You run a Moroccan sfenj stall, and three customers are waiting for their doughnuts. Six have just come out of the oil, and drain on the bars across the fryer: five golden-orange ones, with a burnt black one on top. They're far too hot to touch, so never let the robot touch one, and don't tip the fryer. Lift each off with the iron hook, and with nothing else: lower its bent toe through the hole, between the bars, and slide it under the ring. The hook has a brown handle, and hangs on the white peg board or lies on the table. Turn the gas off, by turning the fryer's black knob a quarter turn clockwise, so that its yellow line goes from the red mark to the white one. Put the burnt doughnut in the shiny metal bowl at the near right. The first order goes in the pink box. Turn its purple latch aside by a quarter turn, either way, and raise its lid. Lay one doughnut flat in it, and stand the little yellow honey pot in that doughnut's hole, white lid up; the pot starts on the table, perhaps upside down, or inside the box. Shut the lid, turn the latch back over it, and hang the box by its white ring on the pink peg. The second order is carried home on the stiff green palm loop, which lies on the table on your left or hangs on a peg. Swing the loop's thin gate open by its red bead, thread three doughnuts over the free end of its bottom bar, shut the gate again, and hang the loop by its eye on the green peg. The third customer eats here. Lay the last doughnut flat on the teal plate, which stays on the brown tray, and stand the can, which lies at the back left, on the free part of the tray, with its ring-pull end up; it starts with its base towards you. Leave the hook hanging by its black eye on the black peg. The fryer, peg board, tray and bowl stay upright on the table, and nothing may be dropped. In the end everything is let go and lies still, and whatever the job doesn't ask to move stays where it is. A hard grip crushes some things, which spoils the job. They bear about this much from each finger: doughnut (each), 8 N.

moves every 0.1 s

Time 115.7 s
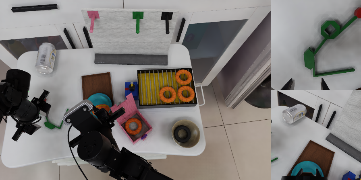C568 R468648295459538583583480551016 L423679290499600499544501590035

hold
hold
hold
hold
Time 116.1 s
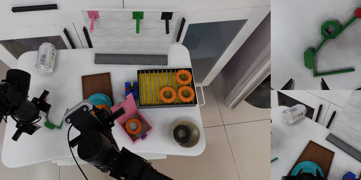C568 R468648295459538583583480551016 L423679290499600499544501590035

hold
hold
hold
hold
hold
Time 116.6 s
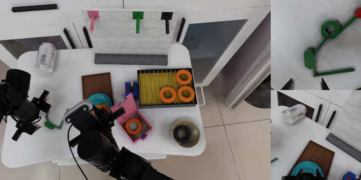C568 R468648296459538583584480551016 L423679290499600499544501590035

hold
hold
hold
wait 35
R499511502498500499490
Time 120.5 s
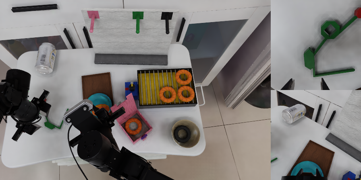C568 R468648296459539583584480551016 L423679290499600499544501590035

R497523503497500498490
R493523509494501496490
R490516514492501495490
R489509515492501496490
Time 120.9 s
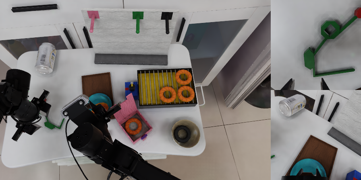C568 R465655300463546581584479550016 L423679290499600499544501590035

R490510514492501496490
R491512514492501495490
R492513512491500495490
R493513511491500495490
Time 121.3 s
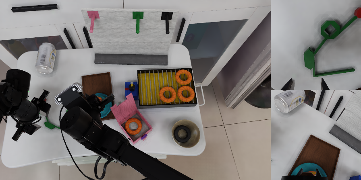C568 R461657307467555577584479550016 L423679290499600499544501590035

R494514510492501495490
R495515507493500496490
R496515505493500496490
R496512504494500497490
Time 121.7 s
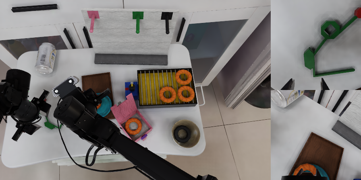C568 R459662311471562573584479550016 L423679290499600499544501590035

R497511503494500497490
R498510501495500497490
R500509499495500497490
R503506493497500498490
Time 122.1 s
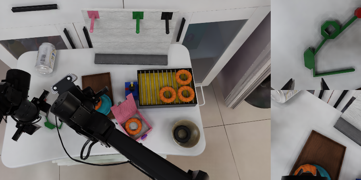C568 R458664312474565571584479550016 L423679290499600499544501590035

R506505488
R508501486
R507498486
R508486488499499503490
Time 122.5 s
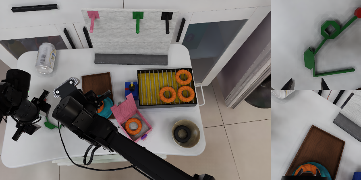C568 R461664309474566571584479550016 L423679290499600499544501590035

R510473489501498507490
R511454492504498514490
R512442494505498518490
R506460497503498513490
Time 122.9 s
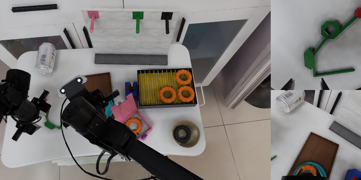C568 R466648305464559573585489551016 L423679290499600499544501590035

R501484499501498506490
R499503498
R499504497
R499500498
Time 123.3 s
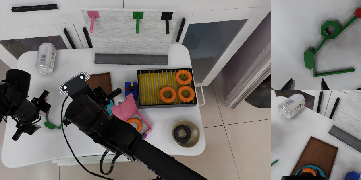C568 R466646306462558572585492551016 L423679290499600499544501590035

R499499498
R499499498
R499499499
R500498499
R500498499
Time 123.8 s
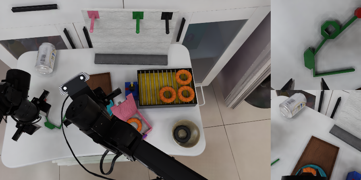C568 R466647305461558572585492552016 L423679290499600499544501590035

hold
hold
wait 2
L499511500
L499520500
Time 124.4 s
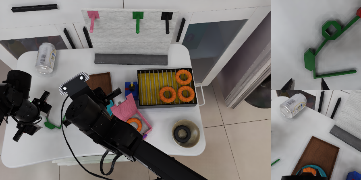C568 R466646305461558572585492552016 L423681290499600499544501590035

L499517501
L499514503
L499514503
L499514502
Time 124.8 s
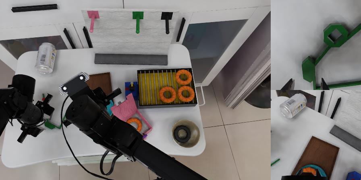C568 R466646305461558572585492552016 L423687290499600499543501590035

L499512502
L499508502
L499508501
L499508501
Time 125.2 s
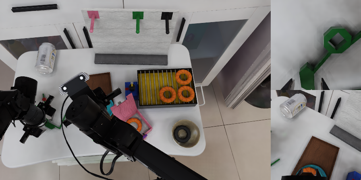C568 R466646305461558572585492552016 L423690290499600499543501590035

L499509501
L499507501
L499505501
L499503501
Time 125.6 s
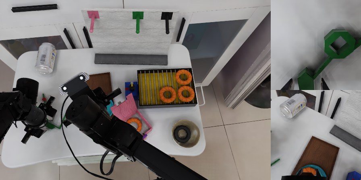C568 R466646305461558572585492552016 L423692290499600499543501590035

L499502500501500500465
L499502500501500500465
L499500501500500500480
L499500500500500500483
